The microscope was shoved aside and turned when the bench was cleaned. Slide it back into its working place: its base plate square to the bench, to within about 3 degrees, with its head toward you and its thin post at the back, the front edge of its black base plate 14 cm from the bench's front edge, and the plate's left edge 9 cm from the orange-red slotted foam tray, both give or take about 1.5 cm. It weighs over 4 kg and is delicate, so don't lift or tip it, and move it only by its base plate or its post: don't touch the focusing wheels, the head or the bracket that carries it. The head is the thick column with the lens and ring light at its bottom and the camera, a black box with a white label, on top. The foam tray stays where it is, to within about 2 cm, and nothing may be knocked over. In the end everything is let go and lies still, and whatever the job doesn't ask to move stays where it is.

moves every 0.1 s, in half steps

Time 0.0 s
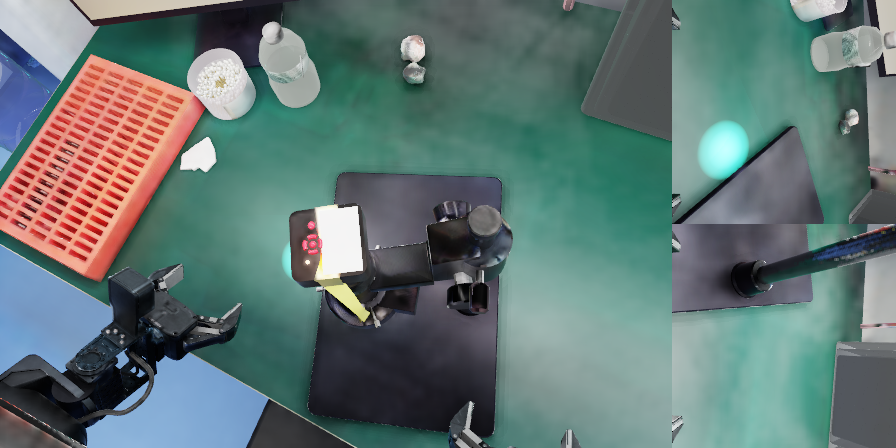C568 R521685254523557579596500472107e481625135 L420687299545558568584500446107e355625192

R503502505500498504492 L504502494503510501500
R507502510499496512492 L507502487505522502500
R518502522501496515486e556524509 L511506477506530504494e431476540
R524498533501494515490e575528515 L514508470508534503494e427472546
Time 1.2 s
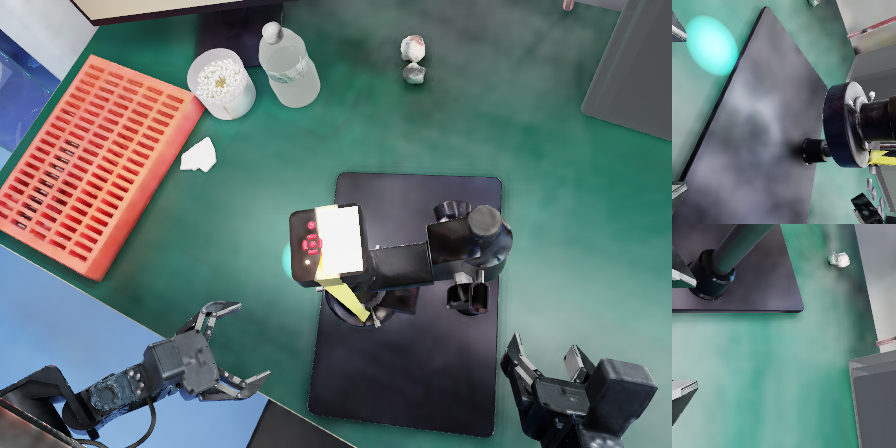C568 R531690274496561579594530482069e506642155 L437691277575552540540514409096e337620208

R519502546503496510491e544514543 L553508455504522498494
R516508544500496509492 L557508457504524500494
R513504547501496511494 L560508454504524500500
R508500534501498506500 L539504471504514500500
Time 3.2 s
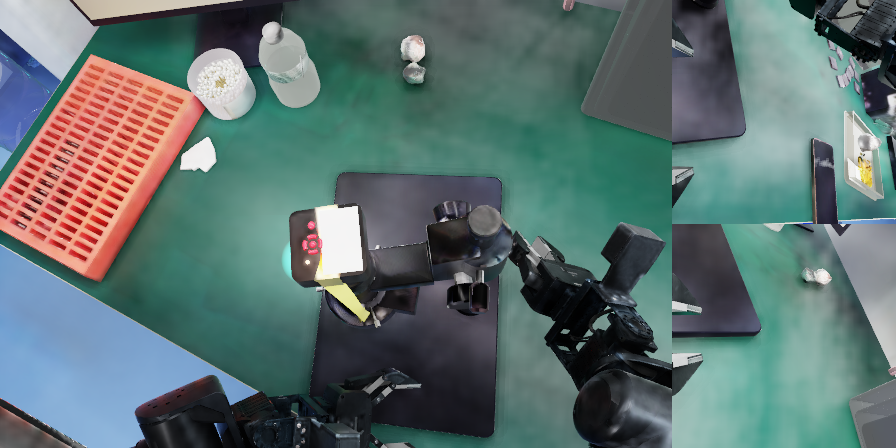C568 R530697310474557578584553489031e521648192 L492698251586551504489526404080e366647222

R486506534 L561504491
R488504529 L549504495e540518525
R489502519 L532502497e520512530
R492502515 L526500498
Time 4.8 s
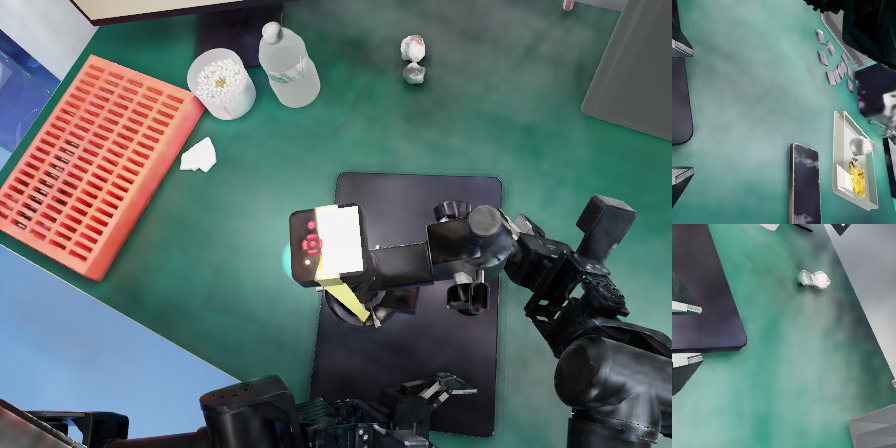C568 R525699319474557578584553490031e523647199 L508699249586551504489526404080e379652233

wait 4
R500508500 L500508500
R501516502 L501516502
R496526502 L501524506
R493528504 L504528512500502500500e506502529
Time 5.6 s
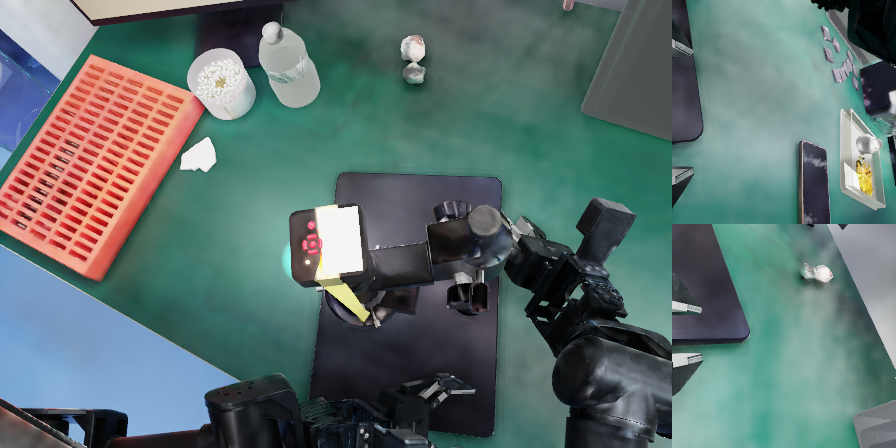C568 R526702319474557578584553489031e524647199 L508703250586551503488526404080e379652234

R487522505 L504518516e504502534
R484512504500502500500 L503508519
R480502506 L505500513
R477500503e503500496 L502500513
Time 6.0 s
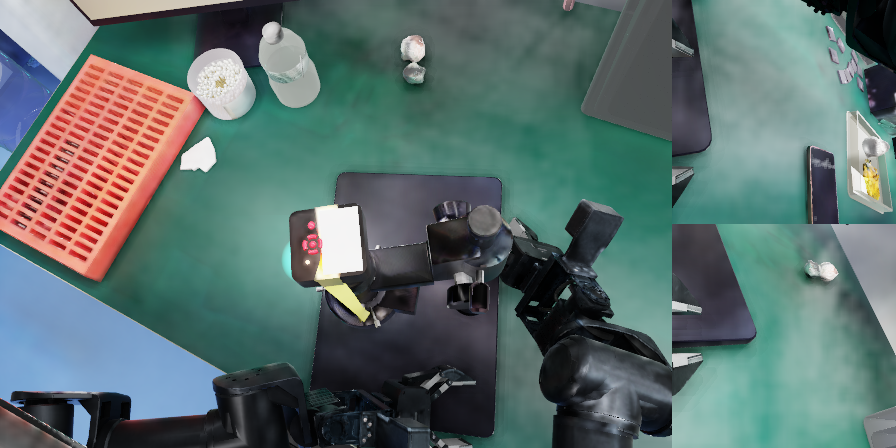C568 R523705320475557578584553488031e522648200 L508706253586552503488526404080e380653239

R475498504e505498497 L503498514
R478500500 L503496514e500500527
R470498502 L503496514e499500530
R461496502 L504494521
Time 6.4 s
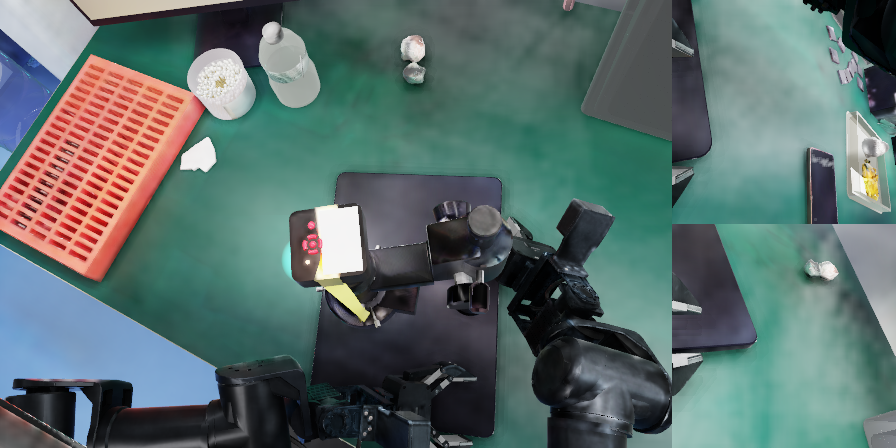C568 R522705321478558579585551487031e522648199 L509706253586552501487524404080e380653242

R453496508500494504500 L504494525
R447498511501490506500 L504494529504494498500
R441496517501486506500e505496518 L504494534504490498500
R434496520502484508500e506494521 L504494538504486498500
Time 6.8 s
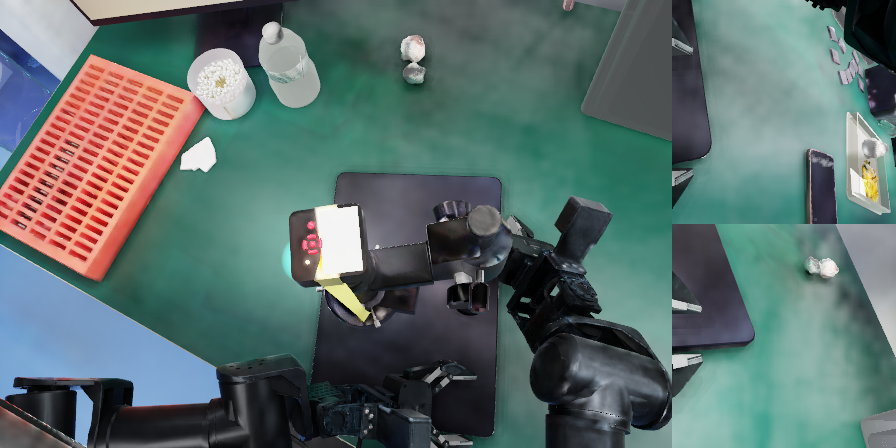C568 R523705321479559578586549486032e522648200 L509706254586552501487524404082e381653242

R500500500500500500500 L500500500500500500500
R500500500500500500500 L500500500500500500507
R488502495
R493500495 L500500504
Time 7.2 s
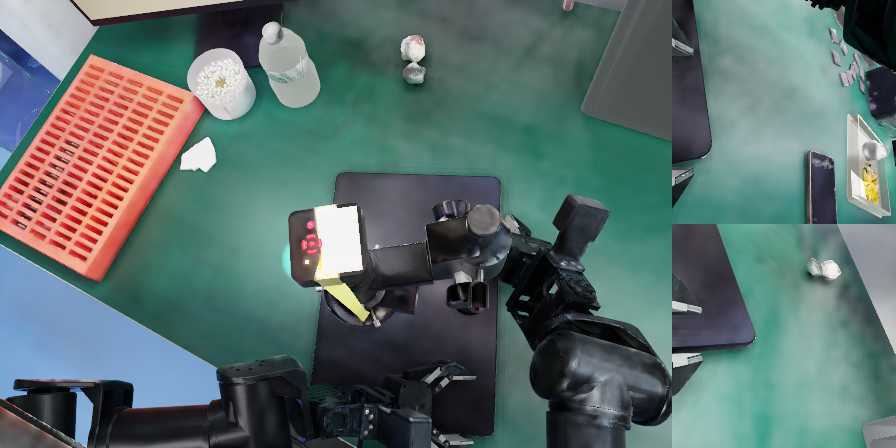C568 R522706322478559578586549487031e523647201 L509706254586552502488523403081e381653242

L500498504
L500498504
L500498504
L502498504
L502498504
R499494498501498506500 L502496504504500498500
R498490496503496510500 L499494503505500497500
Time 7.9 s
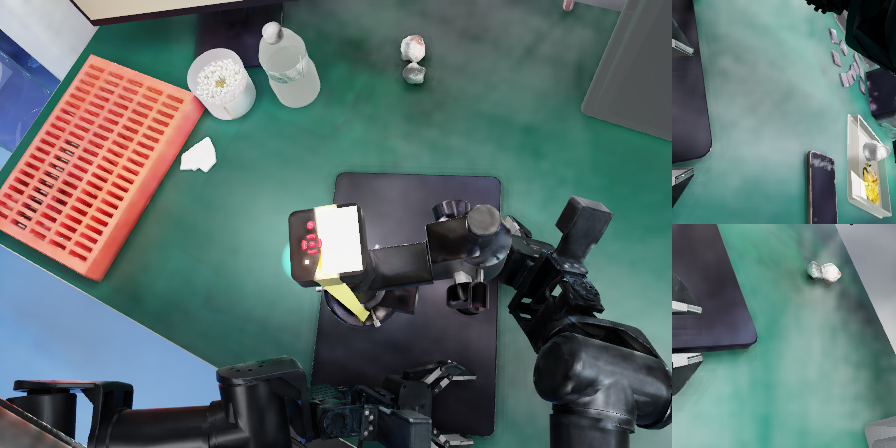C568 R522705321475558578585552489031e523647200 L509706254586552503489524404081e381653242

R482494500501498506500 L502492517
R464496505 L505490531
R455496509501496502500 L507490539e504498529
R449496515502492504500 L506490546506494499500e504498529
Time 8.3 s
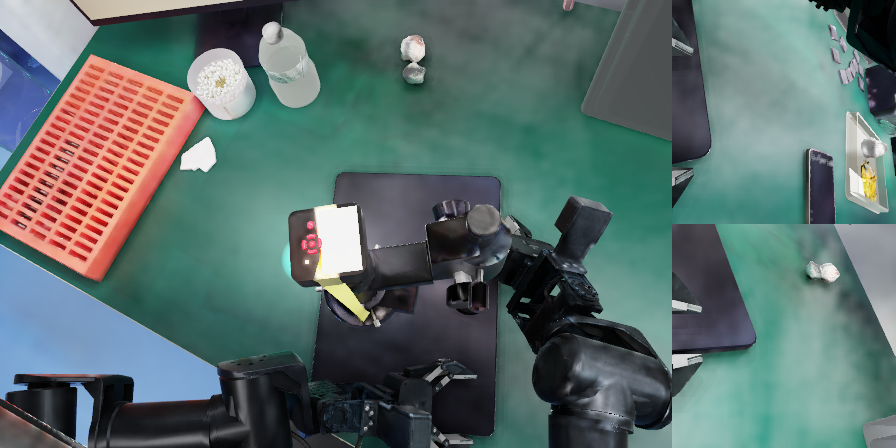C568 R521704321477558578586550488032e523647200 L509706254585552500487522403082e381653243

R445496519501488506500 L506488551508488498500
R441496521502486508500e506494526 L506490551508486498500
R441498521501486506500e508492525 L506490551506486499500
R500500500500500500500 L500500500500500500500
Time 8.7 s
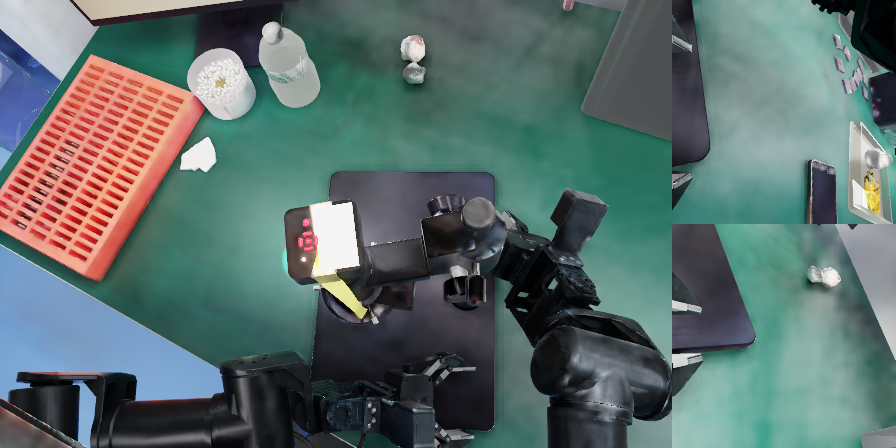C568 R521704323476558578586550489031e523647202 L509706256585553504490522403085e381653244

L500500500500500500500
L500498496
L500498496
hold
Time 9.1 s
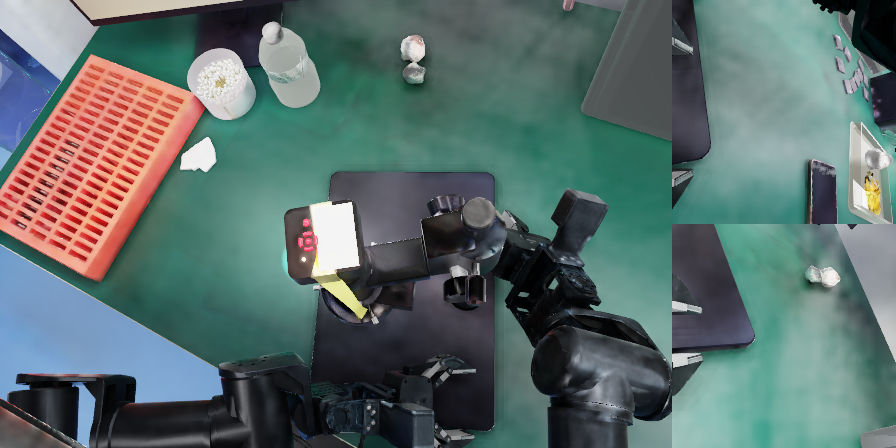C568 R521704323476558578586550489031e523647202 L509706256585553504491523403082e381653244

hold
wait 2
L495494494504508503500
L490490489509516504500
L477486485512526505500
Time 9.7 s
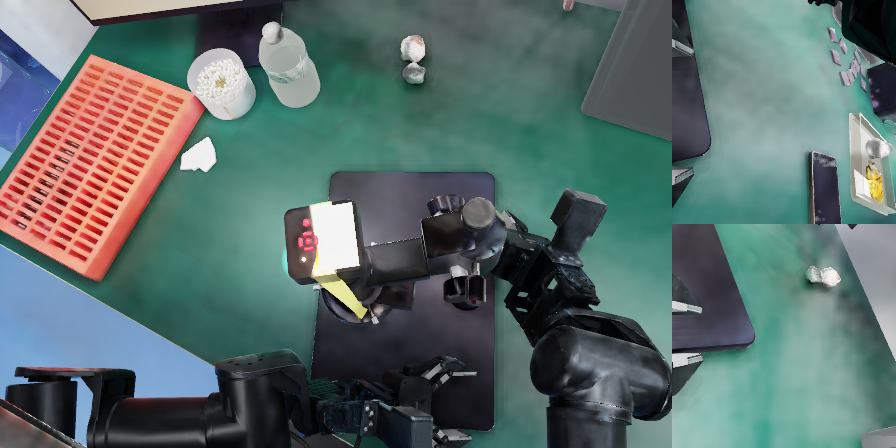C568 R521704323476558578586550489031e523647202 L508704255584554502486526404080e380652245

L464484478513532509500
L451484478516532510514
L442482474515532508500
Re513494498 L433488478514534511496
